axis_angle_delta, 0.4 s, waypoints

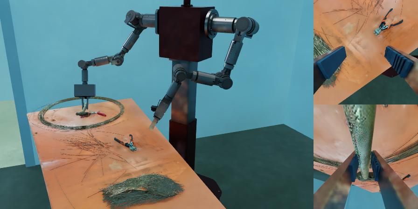R 200 -675 95, 28 21 -94, -60 80 0, 22. L 368 47 212, 16 -42 -89, -93 -36 0, 74. Base. Head -33 57. Camera 1518 879 839, -77 -54 -34, -58 82 0

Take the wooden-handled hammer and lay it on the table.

right position: 0.0 0.0 0.0; rotation: 0.03 0.84 -0.54 0.1; gripper: 0.0
left position: -4.6 -3.4 1.5; rotation: 0.21 0.04 -0.98 21.1
base: 0.0 0.0 0.0
head: 0.1 0.0
